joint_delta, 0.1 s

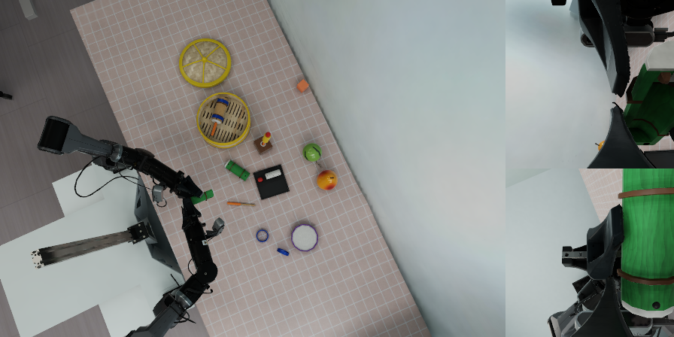R joints 22 79 -48 86 60 -1, 215 -4 256, 5 96 -28, -38 -24 -89, 52. L joints -37 79 -26 25 -52 48, 254 12 237, 55 -84 1, -37 -25 -89, 38. Camera 407 -88 1199, 5 11 -99, 91 -42 0

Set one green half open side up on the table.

R491496502495509501501 L500500500499500500494
